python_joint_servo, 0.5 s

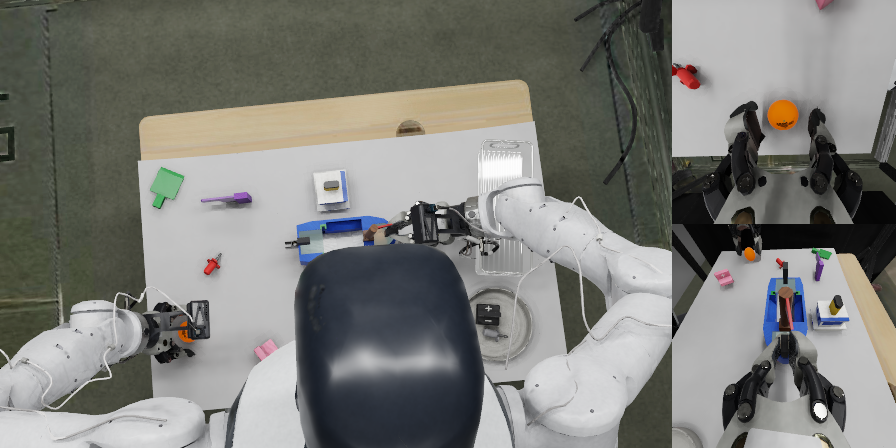R joints -38 -46 -7 -65 -70 -35 -40, 321 -96 100, -2 93 -38, 100 2 0, 11. L joints 62 -23 -7 -89 84 -24 6, 174 306 25, 0 -47 -88, -100 0 0, 64. Camera 93 29 1625, 16 -1 -99, -9 -100 0
right.servo_j([-0.671, -0.801, -0.116, -1.133, -1.230, -0.610, -0.696])
right.gripper.move(0.011)
left.servo_j([1.075, -0.394, -0.115, -1.555, 1.461, -0.427, 0.113])
left.gripper.move(0.064)

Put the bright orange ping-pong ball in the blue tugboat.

right.gripper.move(0.000)
left.servo_j([1.074, -0.394, -0.115, -1.561, 1.458, -0.427, 0.104])
left.gripper.move(0.009)
